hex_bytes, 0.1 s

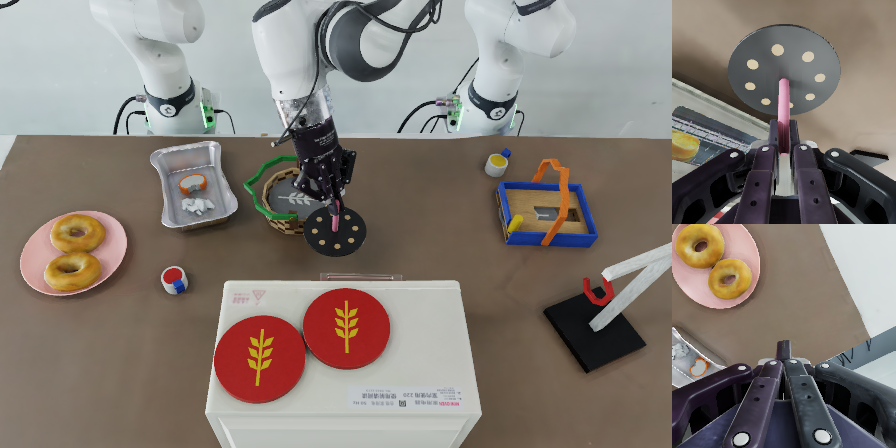R -582 561 704, 0 100 0, -88 0 48, 0. L 22 720 572, 29 89 -34, 74 2 67, 11. Camera 887, 2 80 59, 100 -3 0

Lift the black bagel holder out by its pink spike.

800800800800800800FFF8127EC8DF7EB7FE7E9FED
